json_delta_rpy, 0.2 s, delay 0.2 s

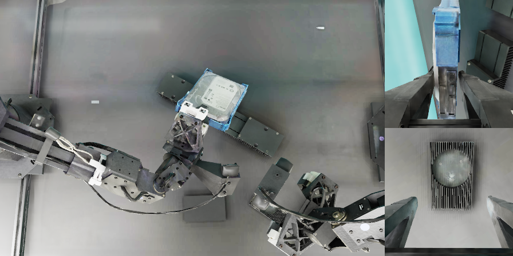R -154 -156 88, 15 21 -97, 83 -56 1, 63. L 28 13 121, 77 -37 -53, -49 19 -85, 21. Camera -158 2 784, 23 4 -97, 2 -100 -4

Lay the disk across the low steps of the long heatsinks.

{"right": {"grip": 1.00}, "left": {"position": {"x": 0.8, "y": 0.7, "z": 0.8}, "rotation": {"roll": 0.0, "pitch": 0.2, "yaw": 0.2}, "grip": 0.00}}
